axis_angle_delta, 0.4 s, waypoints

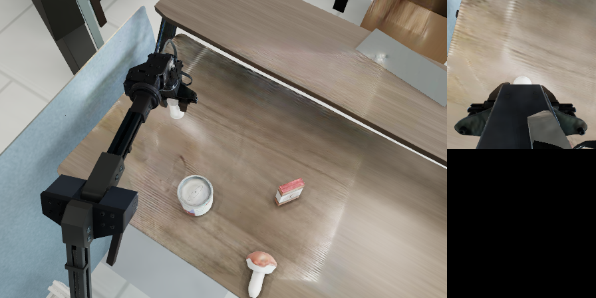R 425 168 87, 14 7 -99, 37 -93 -1, 29. Camera 125 -160 765, 36 25 -90, 57 -82 0

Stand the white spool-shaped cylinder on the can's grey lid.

position: -8.6 -10.0 3.1; rotation: 0.11 -0.34 -0.94 2.5; gripper: 1.8
